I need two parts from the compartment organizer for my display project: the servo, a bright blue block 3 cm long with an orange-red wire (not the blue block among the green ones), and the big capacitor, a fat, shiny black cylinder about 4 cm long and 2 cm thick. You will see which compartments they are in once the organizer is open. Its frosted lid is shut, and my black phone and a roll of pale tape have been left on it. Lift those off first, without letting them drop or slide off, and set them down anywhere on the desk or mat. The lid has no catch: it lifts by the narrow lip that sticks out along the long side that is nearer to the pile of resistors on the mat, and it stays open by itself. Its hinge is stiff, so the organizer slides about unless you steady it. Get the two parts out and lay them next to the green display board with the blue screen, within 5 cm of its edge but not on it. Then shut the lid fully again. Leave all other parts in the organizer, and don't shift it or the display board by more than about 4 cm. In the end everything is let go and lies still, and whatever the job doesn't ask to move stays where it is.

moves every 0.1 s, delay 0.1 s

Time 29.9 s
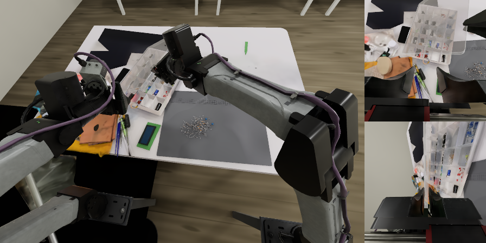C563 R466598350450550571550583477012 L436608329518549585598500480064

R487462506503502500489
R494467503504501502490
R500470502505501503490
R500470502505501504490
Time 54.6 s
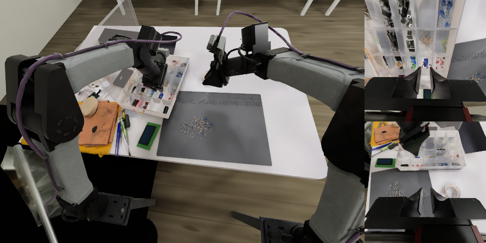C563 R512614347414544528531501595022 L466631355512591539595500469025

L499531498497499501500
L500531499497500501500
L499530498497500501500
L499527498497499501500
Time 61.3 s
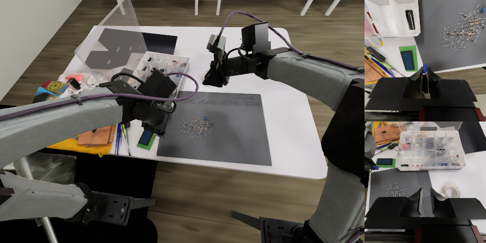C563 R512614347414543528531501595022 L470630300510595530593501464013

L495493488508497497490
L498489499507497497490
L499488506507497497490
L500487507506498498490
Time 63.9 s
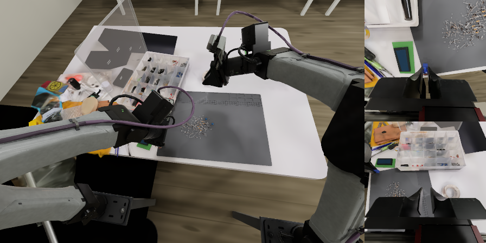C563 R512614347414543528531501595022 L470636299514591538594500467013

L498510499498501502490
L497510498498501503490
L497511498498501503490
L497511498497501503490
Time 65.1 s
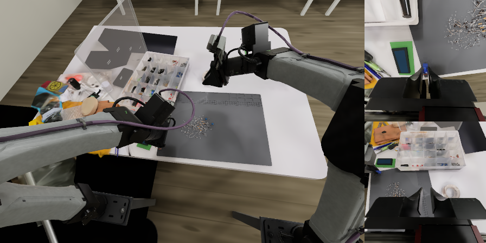C563 R512614347414543528531501595022 L470638299512592537594501466013

hold
hold
L500500499499500500514
L500499499499500500513
L501490499499500500512
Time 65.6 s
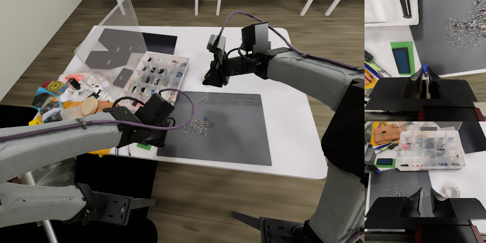C563 R512614347414543528531501595022 L469638299512592537594501466025

L501480499
L501468499
L501458500
L500451499
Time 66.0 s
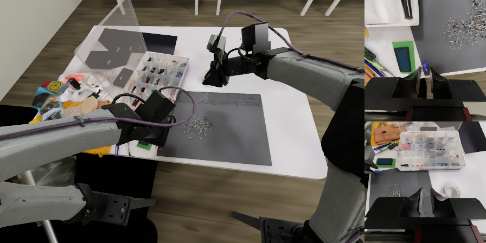C563 R512614347414543528531501595022 L470634299512592536594501466025

L498449496
L496463494
L495477492
L494488491
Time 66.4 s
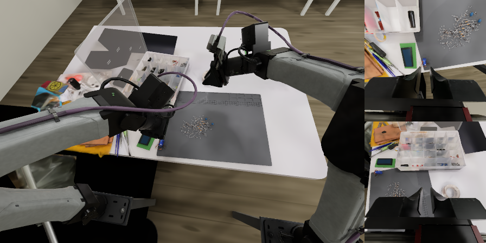C563 R512614347414543528531501595022 L471624300513592538594501466025

L496490494
L498489496
L500489497
L501489498
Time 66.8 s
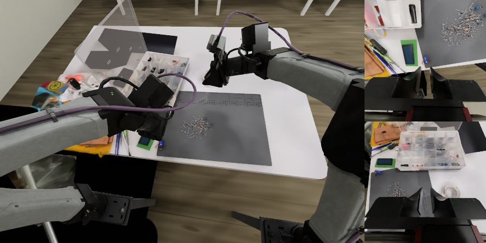C563 R512614347414543528531501595022 L469623299511593535594502466025

L502491500
L501495500
hold
hold
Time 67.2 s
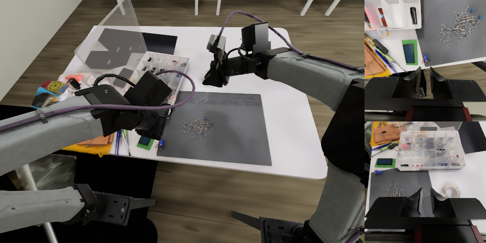C563 R512614348414543528531501595022 L470621299512592536594501466025

L502500507
L505500525
L508503550500498500500
L507512572
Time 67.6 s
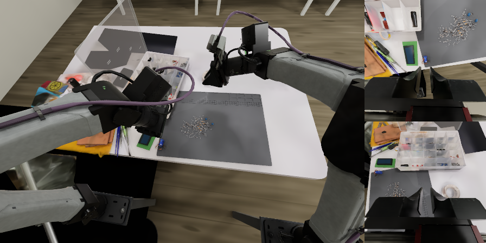C563 R512614348414543528531501595022 L471618305514592538595499468025

L502522581499499502500
L499526576
L499521557
L502515532501504500500
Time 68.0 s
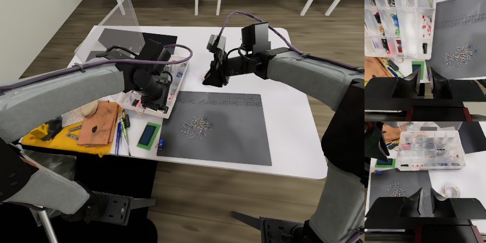C563 R512614348414543528531501595022 L470623329509593537596501472025

L505512514501504500500
L506511508
L505511507
L505511507
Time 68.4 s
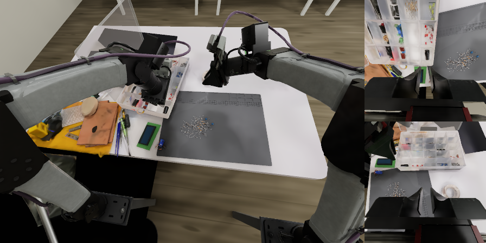C563 R512614348414543528531501595022 L470623330510592537595501470025

L505511507
L504510506
L503507504
L502503502
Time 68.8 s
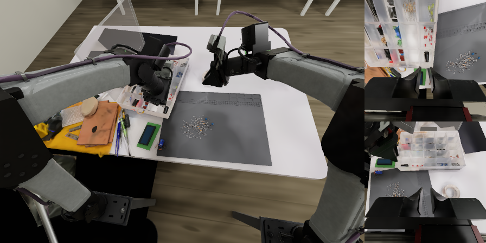C563 R512614348414543528531501595022 L471626332511592537595501469025

hold
hold
hold
L500501498
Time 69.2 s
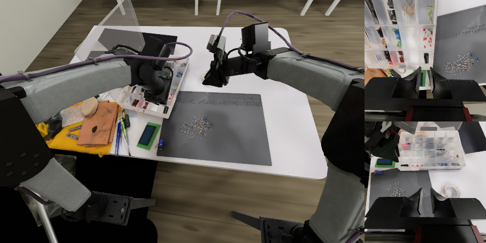C563 R512614348414543528531501595022 L471626333511592538595501469025

L499501498
L499501498
L499501499
L499501498
L499501498
hold
hold
L499501499
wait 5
L501512501
L502520504
L502521504
L502521505
L503518505
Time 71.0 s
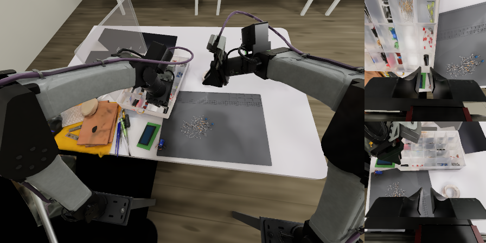C563 R512614348414543528531501595022 L471631333510593535595502469025

L503516506
L503513505
L502511504
L502510504
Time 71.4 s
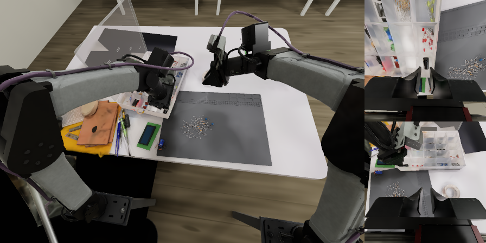C563 R512614348414543528531501595022 L472635333510593536595502469025

L502511504
L501513503
L501513503
L501512503
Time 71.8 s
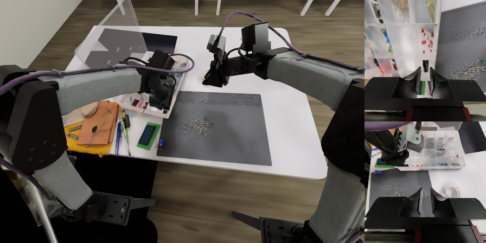C563 R512614348414543528531501595022 L472638334510593536595502469025

L501508503
L501506502
L501506502
L501506501
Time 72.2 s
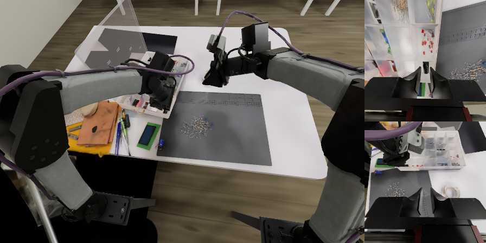C563 R512614348414543528531501595022 L472638334510593536595502469025

L501506501
L501505501
L500504500
L500504500
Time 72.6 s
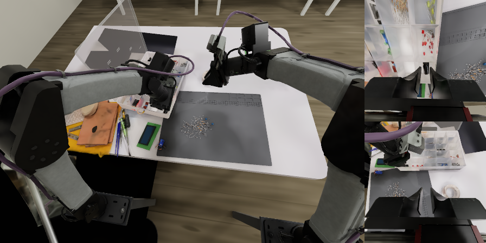C563 R512614348414543528531501595022 L472639335511592537595502469025

L500504500499500499483
L500504500499500499483
L500503500499499500489
L499502499499499500490
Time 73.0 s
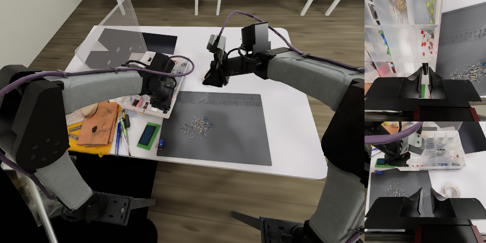C563 R512614348414543528531501595022 L472639335511592537595501469018

L499502499499499500490
L500500500500500500490
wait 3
L499483499
L499466498
L499449497
L499433497
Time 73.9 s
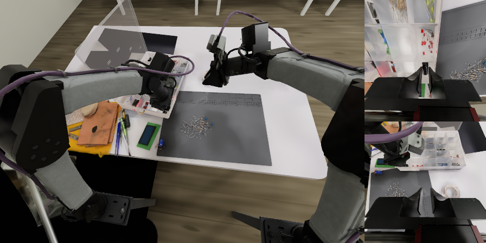C563 R512614348414543528531501595022 L472637334510593535595501468018

L499440498
L497452495
L496465493
L497471495
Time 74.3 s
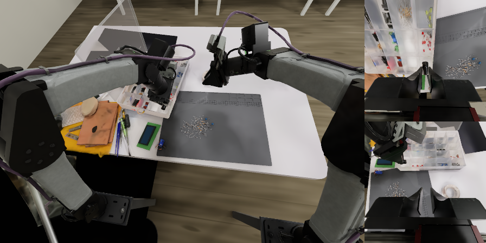C563 R512614348414543528531501595022 L472630334510593534595501468018

L498471498
L499470499503499498490
L500472501504499498490
L501477502504499498490
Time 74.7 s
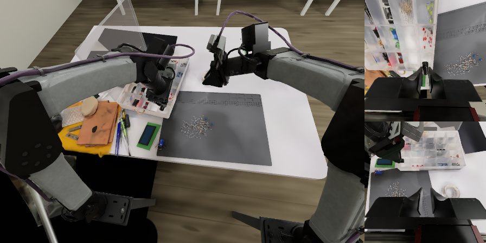C563 R512614348414543528531501595022 L472625333510593535595501468018

L500489501
hold
L499504499
L500504500
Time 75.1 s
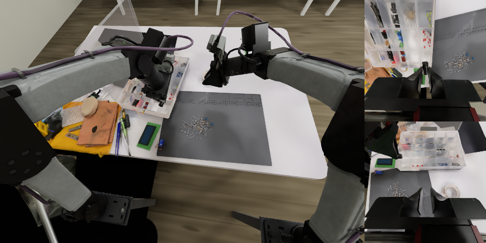C563 R512614348414543528531501595022 L472621334512592537595501469018

L500504500
L501504501
L501504500
L500504501
L500504501
L500503501
L500503501
L500503501
L501503500
L500503500
L500503501
L500503501
L500503500
hold
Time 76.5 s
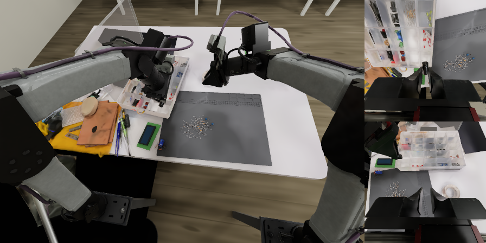C563 R512614348414543528531501595022 L472622333511592536595501469018

hold
hold
L501499486
L502498471500501500490
L501496458500501500490
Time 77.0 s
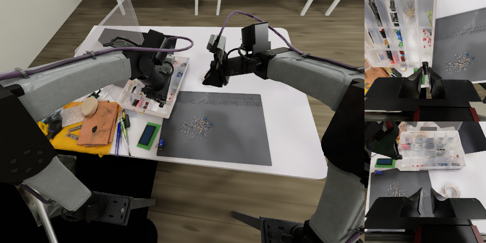C563 R512614348414543528531501595022 L471625331510593534595501469018

L502486465503501499490
L503481469506500498490
L501486468506499498490
L499493466504499499490
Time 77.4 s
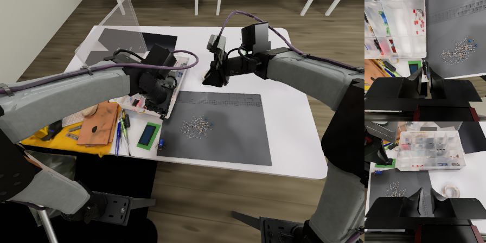C563 R512614348414543528531501595022 L473624318511594533594501466018

L500504477504499499490
L500513490504498498490
L499510499505497498490
L500511503505498498490
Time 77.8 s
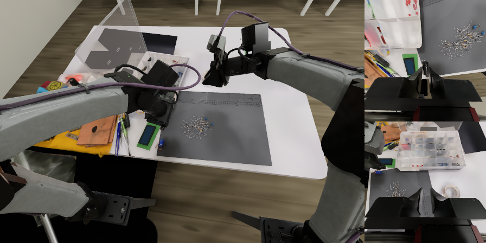C563 R512614348414543528531501595022 L473629310511594532594501465018

L502510507505498498490
L501514506504498498490
L499512504503498499490
L498514502
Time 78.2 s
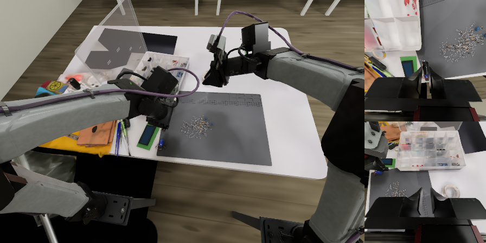C563 R512614348414543528531501595022 L474633312513593535594500465018

L499512502
L498512502
L498512501
L497512500
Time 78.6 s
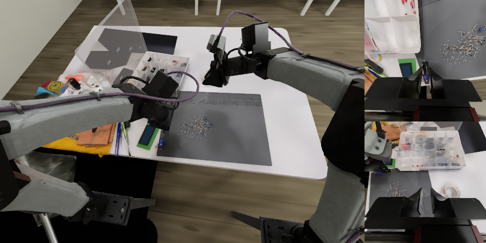C563 R512614348414543528531501595022 L474636312513593535594500465018

L497512500
L497510501
L498507501
L498505500
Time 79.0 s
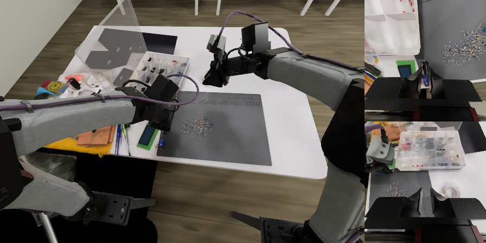C563 R512614348414543528531501595022 L474638312513592536594500465018

L497503499
L496503499
L495503498
L495504498
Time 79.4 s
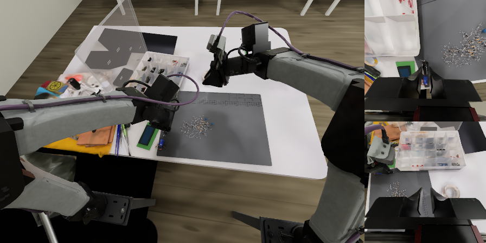C563 R512614348414543528531501595022 L474639312514592536594500466018

L496503499
hold
hold
hold
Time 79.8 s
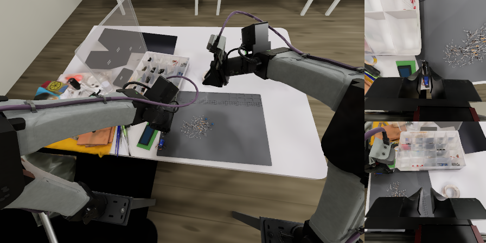C563 R512614348414543528531501595022 L473639312512592536594501466018

hold
hold
hold
R500500500500500500512 L500499499500501500514
R500500500500500500512 L500498499500501500512
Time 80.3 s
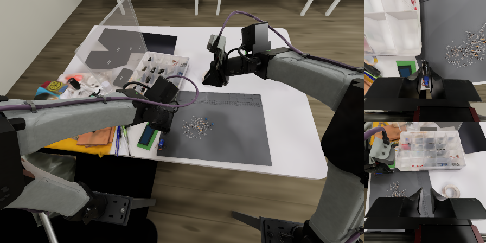C563 R512614348414543528531501595027 L473639312512592536594501467019

R500500500500500500508 L500483500500500500510
L500468500
L500456500
L497444503502501499500
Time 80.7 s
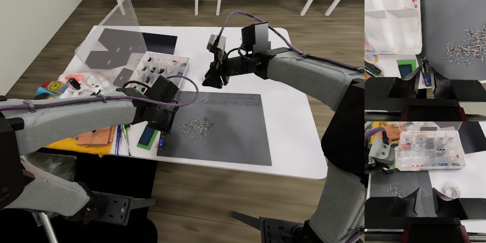C563 R512614348414543528531501595034 L473636312511593535594501467030

L491440502503501498500
L485445499503502499500
L475452500506503498500
L468456502510506496500
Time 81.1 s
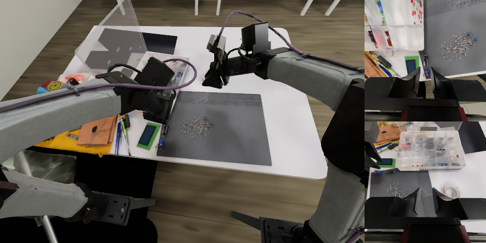C563 R512614348414543528531501595034 L471622314514591540595500468030

L468461503512507495500
L467466502513509494500
L470469505514511493500
L471469508515512492500
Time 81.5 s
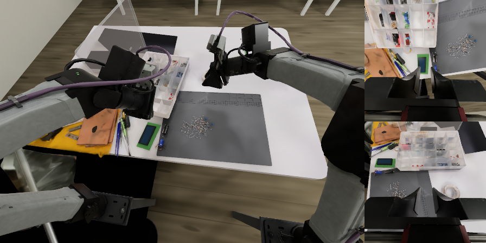C563 R512614348414543528531501595034 L458612316518585550594500467030

L473466510517512492500
L475463511518514491500
L477464511519514491500
L476463511519515491500
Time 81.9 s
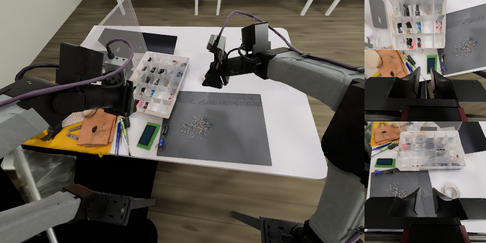C563 R512614348414543528531501595034 L446605319525576560593498464030

L477463510520515491500
L479462510520516492500
L480461510522516492500
L481460510522517492500
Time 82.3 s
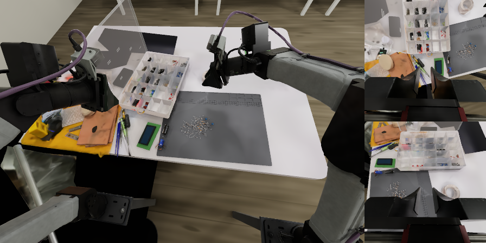C563 R512614348414543528531501595034 L434598322533565569592496460030

L482460509523517492500
L481460510522517493500
L480460512522517494500
L480461514521516495500
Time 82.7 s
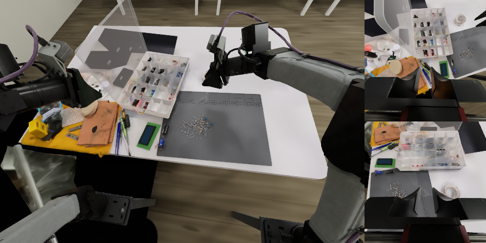C563 R512614348414543528531501595034 L422592325540552575590494456030

L477463518517515497500
L475465520514513499500
L472468521512512501500
L485476511509510500500
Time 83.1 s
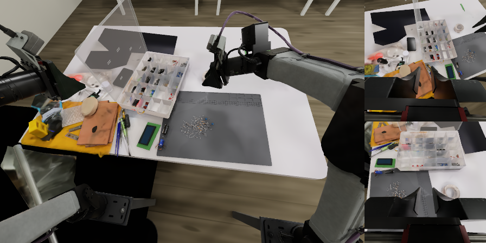C563 R512614348414543528531501595034 L410586332545544578588496452030

L489482514506510500500
L490483520505509499500
L491483519505508499500
R494501498 L498486522505506499500
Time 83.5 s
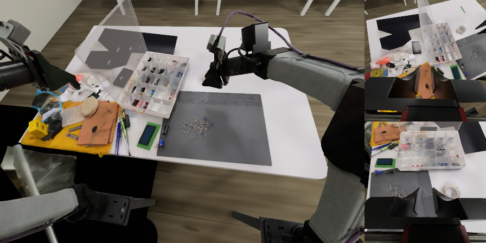C563 R512614348414543528531501595034 L404584339547543577586497449030

R488503497 L508486524504506499500
R476505494 L514484534505506499500
R466508491 L517484542505505500500
R461512489498502499500 L511485531505502500500
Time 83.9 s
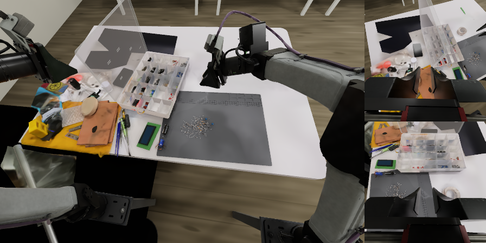C563 R506613347414542527530499595034 L407585346551543575584496446030

R462515490498503499500 L504485519505501500500
R465516493498504499500 L499484509505500500500
R467518495498505499500 L499484507506501500500
R467520495497505499500 L499484507506501500500
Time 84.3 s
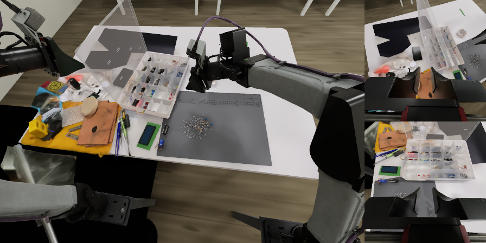C563 R493613343413542527529498596034 L409585350551543575584496446030

R466524494497505499500 L499484506505501501500
R466524494497505498500 L500486505504502500500
R466522495498505498500 L501490503503502500500
R468522497498505499500 L502498500
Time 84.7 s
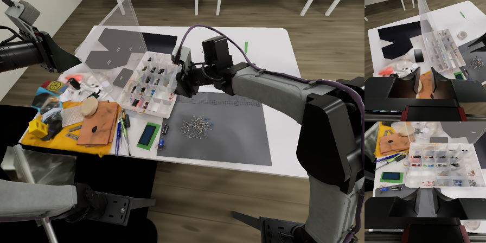C563 R482618340414543526529500596034 L408580352550540577584500446030

R471520500499505499500 L502502499
R481513504500505500500 L502502499
R488513508501505500500 L501502499
R493513510502504501500
